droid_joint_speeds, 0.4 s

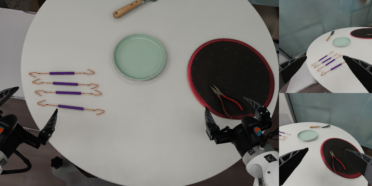R joints -124 -76 113 -128 6 29 29, 389 -274 154, 88 21 -43, 27 -96 9, 108. L joints 125 -69 -109 -132 -3 24 -32, 384 232 187, 85 -34 -40, -46 -85 -26, 108. Camera 148 0 865, 36 -5 -93, -2 -100 5

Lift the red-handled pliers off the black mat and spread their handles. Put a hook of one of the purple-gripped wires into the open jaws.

[0.34, 0.65, -0.03, 0.28, 0.02, 0.66, 0.36, 0.01, -0.40, 0.62, 0.23, 0.15, 0.12, 0.42, -0.36, 0.01]
